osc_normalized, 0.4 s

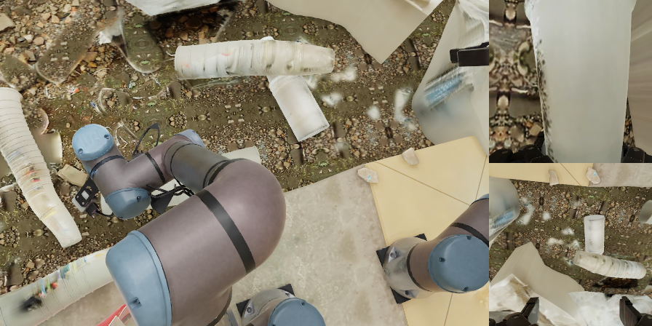R 376 -241 600, 47 2 -88, -3 100 0, 88. L 396 437 83, -23 -4 -97, -97 12 23, 72. Camera 157 393 1251, 20 -24 -95, -33 -93 16

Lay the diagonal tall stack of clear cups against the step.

[0.000, 0.000, 0.000, 0.000, 0.000, 0.000, -1.00, -0.062, -0.047, -0.019, -0.011, 0.071, 0.006, 0.27]
